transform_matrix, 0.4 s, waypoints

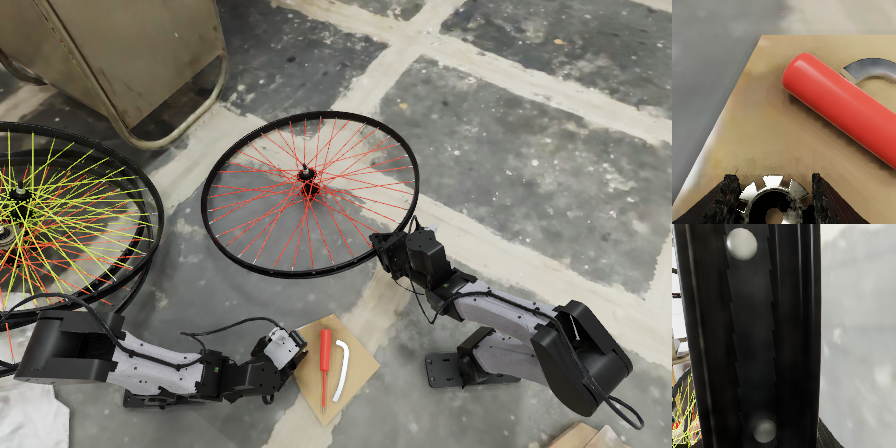R 278 -139 106, 73 51 -45, -37 -26 -89, 25. L 65 53 17, 49 -64 -60, -80 -60 -1, 36. Camera -158 -33 959, 50 -2 -87, -6 -100 -2
right matrix: 0.573 -0.373 0.730 0.278 -0.819 -0.259 0.512 -0.139 -0.002 -0.891 -0.454 0.106; gripper: 0.025
left matrix: 0.355 -0.799 0.486 0.065 -0.484 -0.602 -0.635 0.053 0.800 -0.010 -0.600 0.017; gripper: 0.036

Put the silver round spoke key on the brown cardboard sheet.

right matrix: 0.581 -0.356 0.732 0.281 -0.814 -0.256 0.521 -0.136 0.002 -0.899 -0.438 0.109; gripper: 0.021
left matrix: 0.355 -0.799 0.485 0.065 -0.483 -0.601 -0.636 0.053 0.800 -0.009 -0.600 0.017; gripper: 0.051
